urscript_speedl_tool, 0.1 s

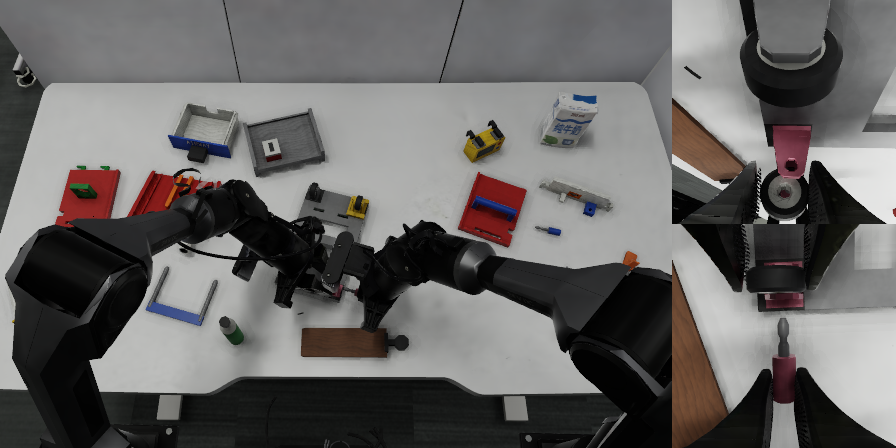R 47 796 256, -24 97 7, 30 0 95, 11. L -18 791 273, 57 80 -19, 30 1 95, 24. Camera 840, 0 90 43, 100 0 0

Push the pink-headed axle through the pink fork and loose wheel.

speedl(in_tool([0.000, 0.000, 0.000, 0.00, 0.00, 0.00]), a=5) # right
rq_move(255) # right
speedl(in_tool([0.000, 0.000, 0.000, 0.00, 0.00, 0.00]), a=5) # left
rq_move(255) # left
